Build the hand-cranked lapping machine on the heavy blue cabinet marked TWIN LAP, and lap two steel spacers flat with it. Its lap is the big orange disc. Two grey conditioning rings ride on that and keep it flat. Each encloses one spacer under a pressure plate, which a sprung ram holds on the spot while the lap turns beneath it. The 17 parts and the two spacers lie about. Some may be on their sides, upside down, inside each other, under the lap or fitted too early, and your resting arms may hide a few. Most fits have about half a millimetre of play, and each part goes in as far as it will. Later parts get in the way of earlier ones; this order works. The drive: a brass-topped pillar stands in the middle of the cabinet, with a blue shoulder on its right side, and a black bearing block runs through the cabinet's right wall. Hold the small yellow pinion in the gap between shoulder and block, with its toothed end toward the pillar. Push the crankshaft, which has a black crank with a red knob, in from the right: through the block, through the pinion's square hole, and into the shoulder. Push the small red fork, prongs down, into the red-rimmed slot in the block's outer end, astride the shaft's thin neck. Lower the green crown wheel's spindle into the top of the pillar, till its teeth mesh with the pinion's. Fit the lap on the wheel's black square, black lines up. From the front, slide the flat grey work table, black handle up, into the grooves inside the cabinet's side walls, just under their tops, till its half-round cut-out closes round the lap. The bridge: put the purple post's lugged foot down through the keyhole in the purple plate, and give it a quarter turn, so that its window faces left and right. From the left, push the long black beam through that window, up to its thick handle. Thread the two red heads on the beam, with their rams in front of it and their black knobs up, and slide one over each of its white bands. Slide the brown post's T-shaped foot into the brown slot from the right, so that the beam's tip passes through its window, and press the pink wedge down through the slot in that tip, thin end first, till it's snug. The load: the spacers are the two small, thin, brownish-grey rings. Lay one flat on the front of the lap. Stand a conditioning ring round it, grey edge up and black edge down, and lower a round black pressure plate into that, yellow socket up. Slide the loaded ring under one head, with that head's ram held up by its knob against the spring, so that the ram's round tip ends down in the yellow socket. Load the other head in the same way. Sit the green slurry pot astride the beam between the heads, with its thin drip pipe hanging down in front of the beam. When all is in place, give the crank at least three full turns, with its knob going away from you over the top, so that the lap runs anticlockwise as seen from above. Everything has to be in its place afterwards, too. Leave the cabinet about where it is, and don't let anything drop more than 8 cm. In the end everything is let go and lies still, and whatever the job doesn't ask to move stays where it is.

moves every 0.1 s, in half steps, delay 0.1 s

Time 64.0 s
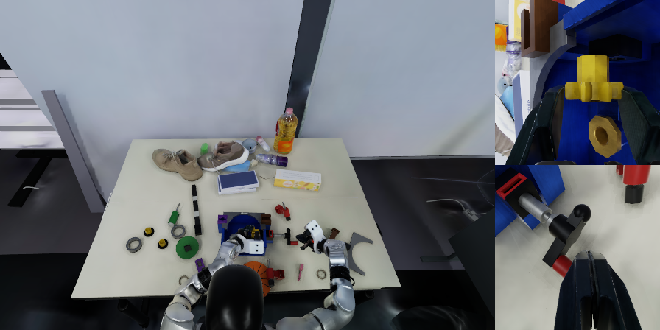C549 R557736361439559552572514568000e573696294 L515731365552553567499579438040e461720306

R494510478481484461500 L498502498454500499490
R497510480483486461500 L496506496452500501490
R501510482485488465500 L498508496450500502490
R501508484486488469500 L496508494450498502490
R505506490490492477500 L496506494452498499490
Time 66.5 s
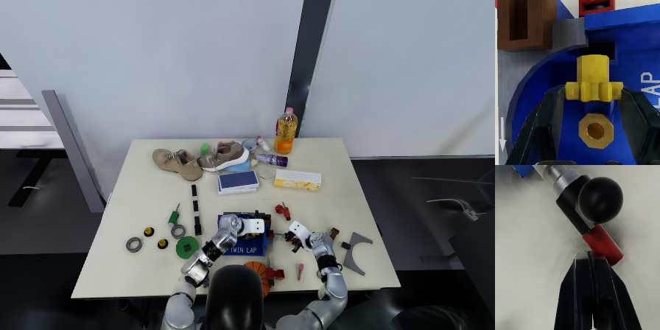C549 R555746359457584532562502578000e569694301 L515730364552581527499531405040e467705319

R513484487 Le492490505
R513478489 Le492490505
R507482489
R508488493
R506490494
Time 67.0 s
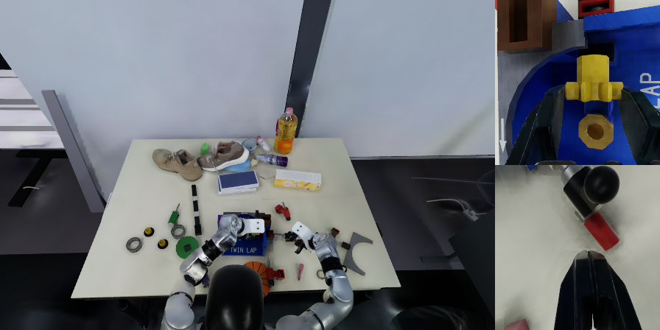C549 R557743357458585533562501578000e571692298 L515730364552582526499531405040e466703319

R508488495
R512486495
R510486495
R508488497
R504494500
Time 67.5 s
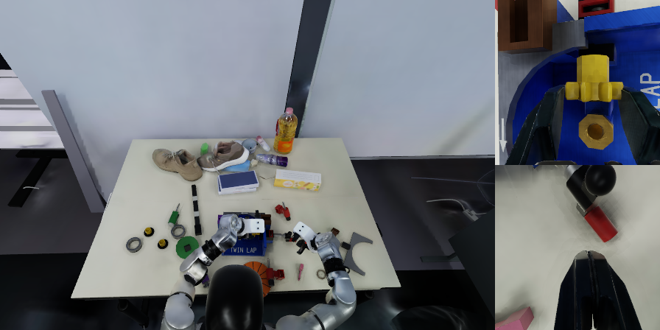C549 R558741356458585532562501578000e572690297 L515730364552582526499531405040e466703319

R502496502
R504496502
R504496502
R504498502
R504496502
R504496502
R504498502
R504498502
R504498502
R504498502
R504498502
R504498504502504504500 L498500502502500500490
R504496506503506508500 L498500502506500500490
R505496510505512514500 L498502502508500499490
R503496512505514520500 L500504500508502499490
R501496518508520527500 L496508502
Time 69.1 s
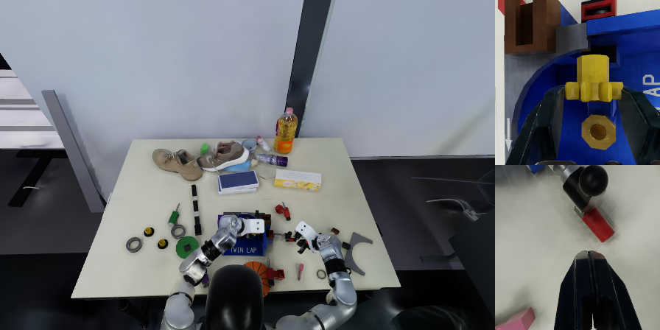C549 R558740356455582535565504576000e573691296 L516729364553580529499534406040e465704319

R504494522510524531500 L496510502
R506494524510526533500 L496514500
R506492524512526533500 L496518500
R506492522510522531500 L496522500
R505490518510520527500 L496524500
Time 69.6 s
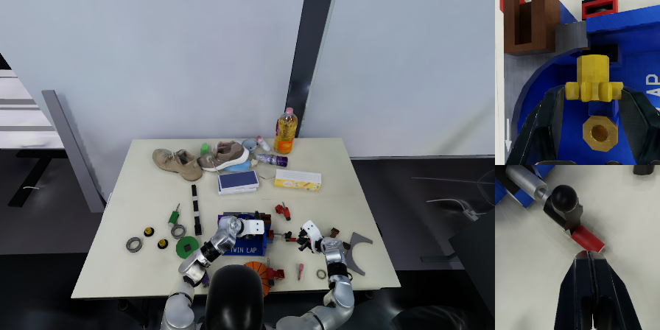C549 R558740360444568547574516565000e572695296 L516730365553579530499536407040e465705319

R505492514507514520500 L498528498
R507496508505510512500 L498528498
R504498506503506508500 L500526498
R504500502502504504500 L500526496
L500526496
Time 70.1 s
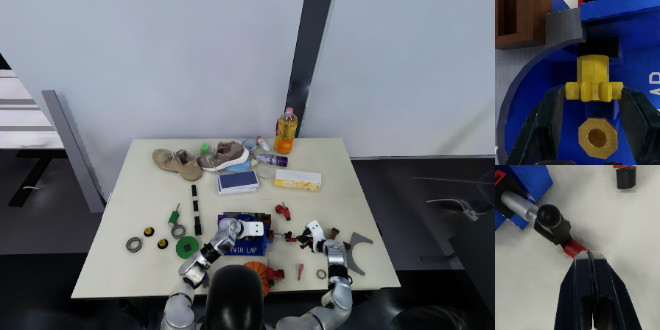C549 R558739363441559555577522560000e571697296 L515734365553579531499536407040e465706318

L500522496
L500518498
L500516498
L500514496
L500512496
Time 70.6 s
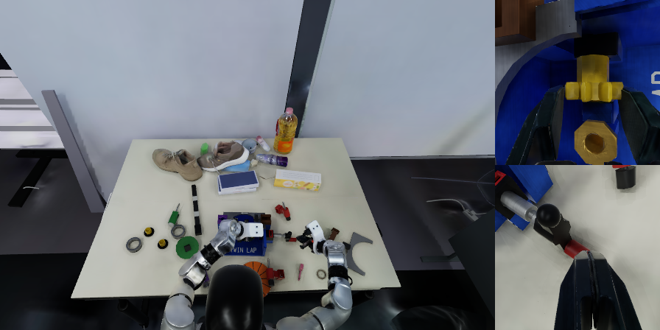C549 R558739363441558555577523559000e571697295 L515736365553579531499537407040e465707317

L500512496
L500510496
L500510496
L500510496
L500510496
L500510496
L500510496
L500510496
L500508496
L500506498
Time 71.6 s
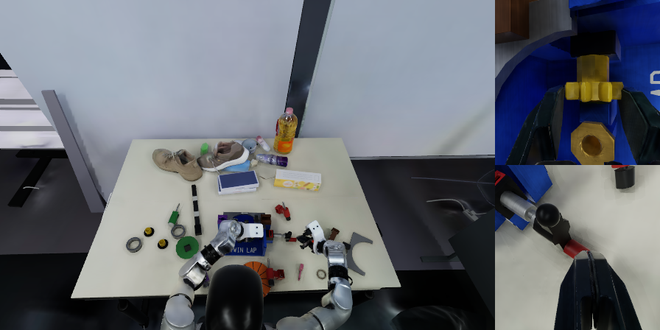C549 R559739362441558555577523559000e571697295 L515737365553579530499536407040e465708317

L500504498
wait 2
R494500500 L500504498498500502490
R490500501 L500504498
R478500502 L500504498496500500490
R472500502 L500502498496500500490
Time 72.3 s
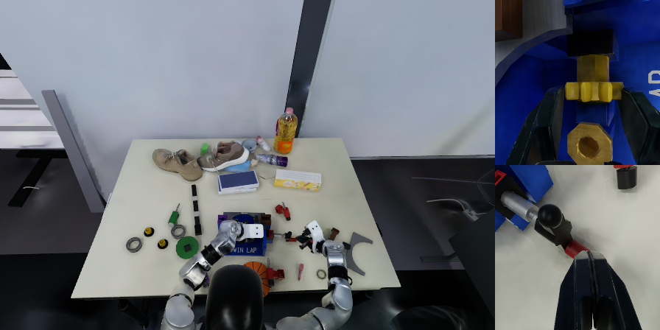C549 R558739363441559555577522559000e571697295 L515738364552580530499535406040e465708317

R472500500
R476500502 L502496498
R484498501 L502498498
R488498501 L502500498
R490498501 L502500502
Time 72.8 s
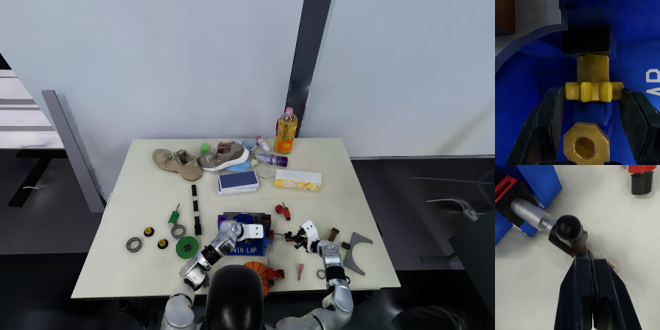C549 R553739363441559555578522559000e572698294 L515739364552581528499534406040e465708317

R492498501 L502500504
R492498501 L500498506
R492498501 L500492506
R490498501 L500488502
R488496499 L502488498
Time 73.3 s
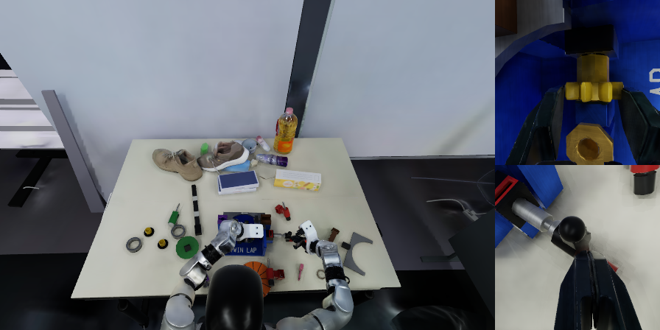C549 R553740363442559556578521559000e572698294 L515739365551581528498534406040e465708317

R486496499 L502492494
R486498499 L500496494
R486498501 L500502496
R488498501 L500506498
R486498499 L500506502
